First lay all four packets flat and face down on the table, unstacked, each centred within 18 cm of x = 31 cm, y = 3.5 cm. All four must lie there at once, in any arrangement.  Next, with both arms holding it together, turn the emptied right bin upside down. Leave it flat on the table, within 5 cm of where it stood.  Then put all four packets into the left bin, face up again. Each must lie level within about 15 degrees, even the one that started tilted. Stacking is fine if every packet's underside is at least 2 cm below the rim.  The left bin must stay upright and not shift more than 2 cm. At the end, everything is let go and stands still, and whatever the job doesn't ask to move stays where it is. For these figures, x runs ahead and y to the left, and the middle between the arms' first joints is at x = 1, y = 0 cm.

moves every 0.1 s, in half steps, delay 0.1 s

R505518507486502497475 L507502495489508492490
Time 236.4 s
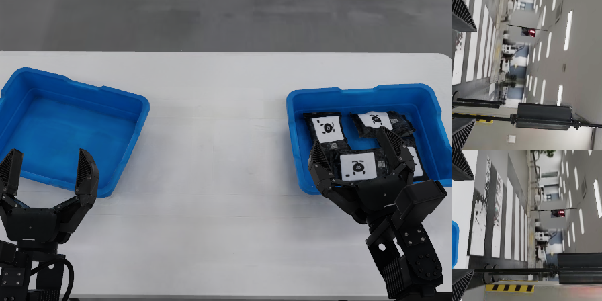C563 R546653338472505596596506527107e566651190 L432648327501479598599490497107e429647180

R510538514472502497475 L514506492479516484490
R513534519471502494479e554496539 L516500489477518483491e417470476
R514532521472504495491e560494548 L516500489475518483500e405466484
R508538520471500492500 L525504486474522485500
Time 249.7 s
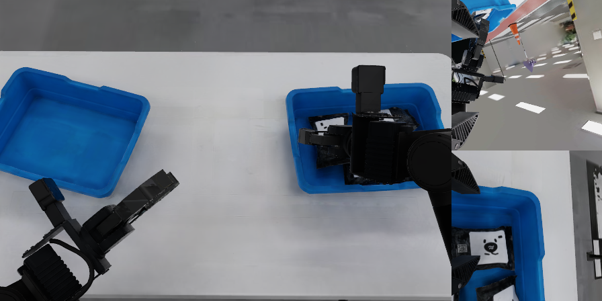C563 R549693354483581556599514509082e585637245 L483654315576477561503408461096e412649198

R522506494
R515504495
R517504495500500498500
R517504497
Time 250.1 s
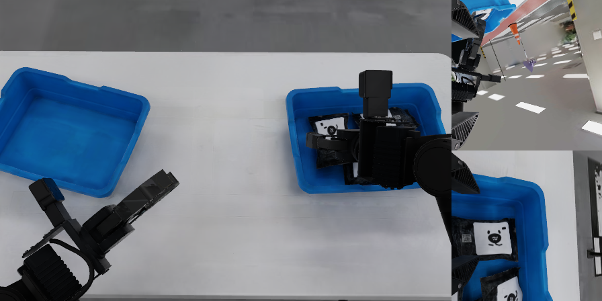C563 R553694353485582556599512509082e587636244 L483654315576477561503408461096e412649198

R517504497501500496500
R513502498
R504500499
hold
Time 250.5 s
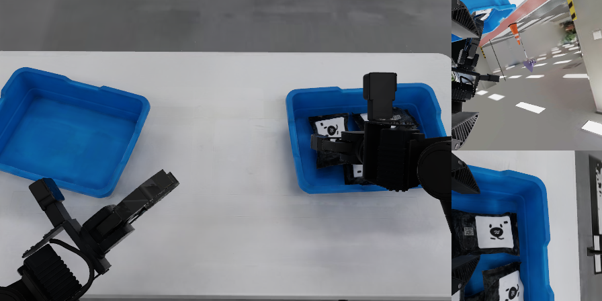C563 R555694353486582556599511509082e587636244 L483654315576477561503408461096e412649198

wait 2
R503506505497502485500
R504512509492504470500
R490516519492502470500
R491520525495502475500
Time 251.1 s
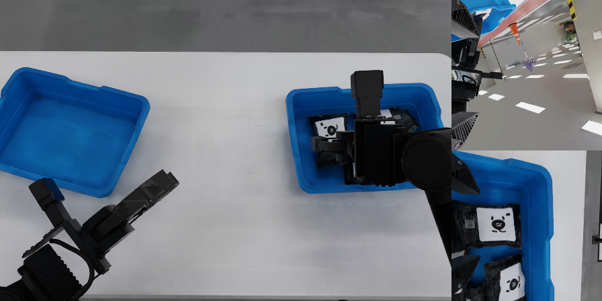C563 R556697354502585552600494506082e583636248 L483654315576477561503408461096e412649198

R495532526497500485500
R495536526
R502532521
R501526516
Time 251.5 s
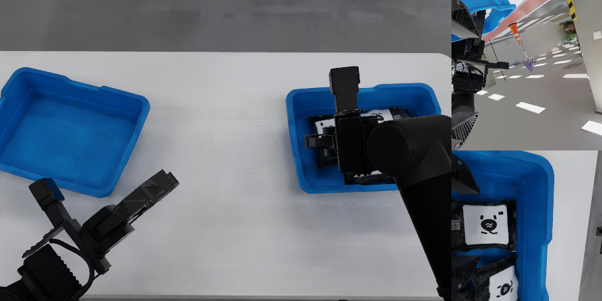C563 R556703359507585551599488506082e578634254 L483654315576477561503408461096e412649198

R498514510
R498512508
R498512510
R498514508
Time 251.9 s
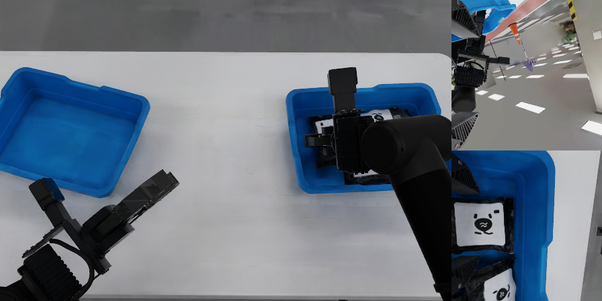C563 R557707361507586551599488506082e577633255 L483654315576477561503408461096e412649198

R498512508
R498512508
R498512508
R498510508
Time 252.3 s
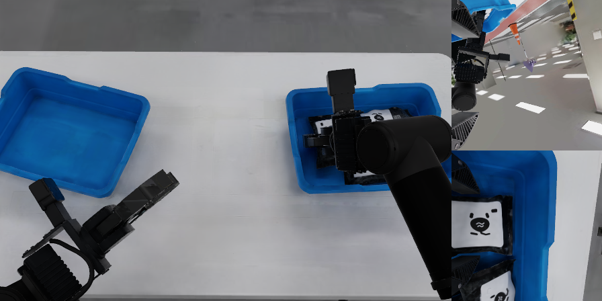C563 R557709362507586551599488506082e576633256 L483654315576477561503408461096e412649198

R499504504
hold
hold
hold
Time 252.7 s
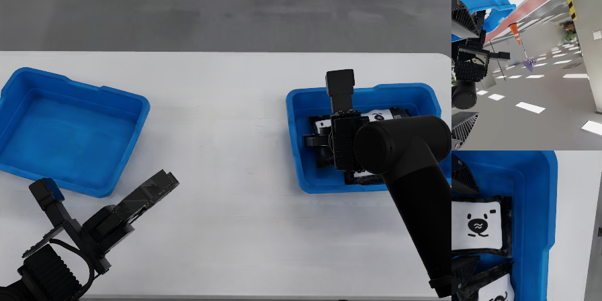C563 R557710363507586551599488506082e576633257 L483654315576477561503408461096e412649198

R500500502500500500460 L508498500499502494500
R500500502500500500460 L515498497500504488500
R500502500500500500460 L521496496499504484500
R501504496498500500460 L521498498499504484500
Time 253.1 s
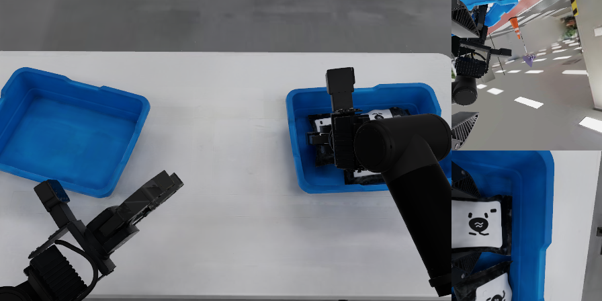C563 R557709363507585552599488506066e577633257 L485654315575471560495408462096e414650199

R496476487500498510460 L519498497501506486500
R492448478501496518460 L516498499501506486500e501504518
R502446490503498515490 L512496500500504490500
R494444491505496517490 L515500499500504492500
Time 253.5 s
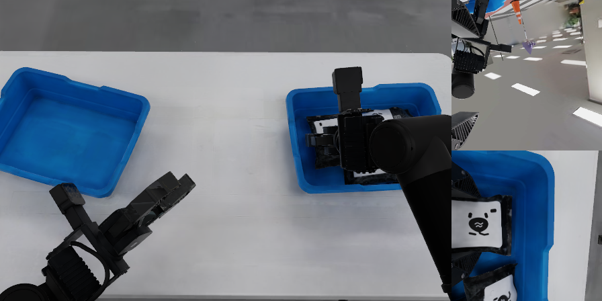C563 R555703360499586551600496508066e581633254 L489653314574464557485409462096e416651201

R478440477504494523490 L513498498500502490500
R489448484503496519490 L513498498500502490500
R481452482503496519490 L513498498500502490500e497500514
R466448473503494525490 L512498500500504490500e494500519
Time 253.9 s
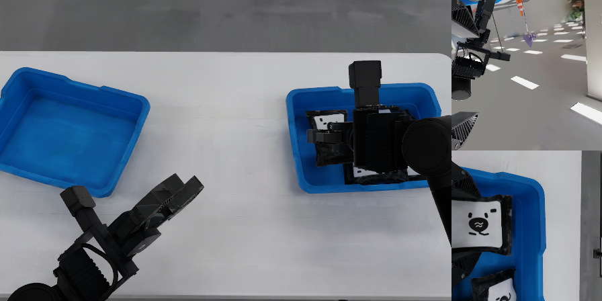C563 R550693355484584551599511512066e586634249 L491652314571458557478410462096e418652203

R470450474506494523490 L515500497502506492500
R470452474504496523490 L512498500502504490500
R463450470503494525490 L515498499500502490500
R466452473504494523490e526500472 L515500499500504490500
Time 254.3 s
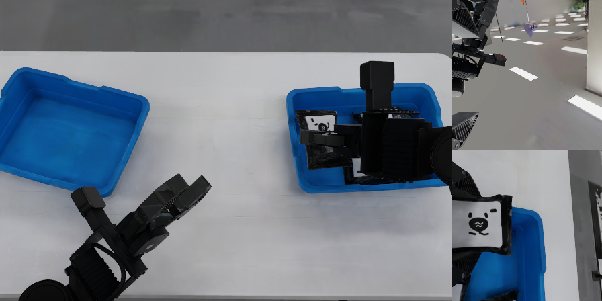C563 R542684349467579552594529517066e589635244 L493653314570453555471412462096e418652206

R465452471504494523490e526498472 L513498498500504490500e499500518
R463452469503494525490 L514498501500504490500e496500520
R461454468503494525490 L515500497502504492500
R465454471504496523490 L513500498502502490500
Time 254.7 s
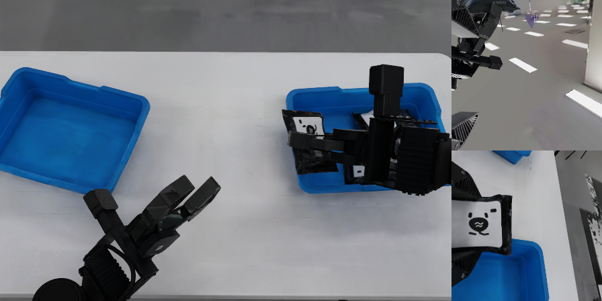C563 R533675342451571551587545522066e592636238 L496652313567448553463415463096e420653209

R459450470503494525490 L512498500500502488500
R459452470503494525490 L514500501500504490500
R459452470503494525490 L515498499500504490500e498500522
R455450469501494525490e506506477 L515498499500504490500e498500522
